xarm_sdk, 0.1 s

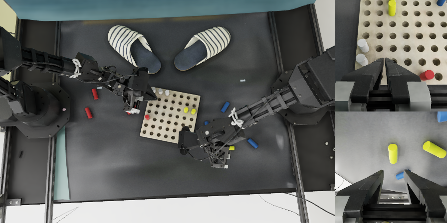R -166 -180 53, -8 -48 -87, 99 -13 -2, 28. L 15 62 57, -18 -72 -67, -97 25 -1, 0. Camera -219 23 875, 22 -1 -98, -5 -100 0
right.set_servo_cartesian([-166.0, -180.1, 53.0, -179.0, 29.4, 82.8])
right.set_gripper_position(371)
left.set_servo_cartesian([15.1, 62.0, 56.8, -179.1, -48.1, -105.0])
left.set_gripper_position(3)

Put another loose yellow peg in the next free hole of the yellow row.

right.set_servo_cartesian([-167.0, -178.0, 44.9, -180.1, 29.5, 83.1])
right.set_gripper_position(389)
left.set_servo_cartesian([15.2, 63.9, 36.7, -179.9, -47.5, -103.9])
left.set_gripper_position(0)
